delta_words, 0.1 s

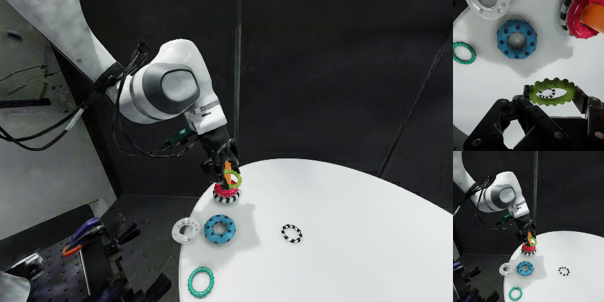R 10 297 380, 33 94 -9, 49 -9 87, 65. Camera 473, -1 48 88, 100 1 0

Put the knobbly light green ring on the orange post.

R left 7 up 56 away 41 tipnear 4 ccw 5 tipright 5 close 13
